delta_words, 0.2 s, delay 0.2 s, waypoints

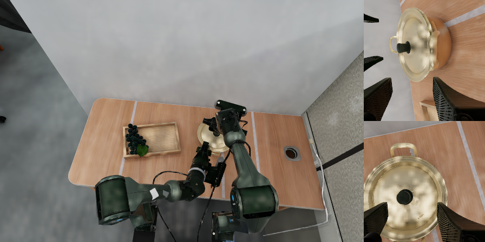R 189 778 413, 14 93 33, 94 -2 -34, 59. L 111 797 322, 29 55 78, -15 84 -53, 49. Camera 931, 2 86 50, 100 -3 0

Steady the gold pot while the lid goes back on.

R right 2 up 5 near 1 tipaway 1 tipleft 1 open 1 L left 7 down 4 near 2 tipnear 1 cw 1 open 1
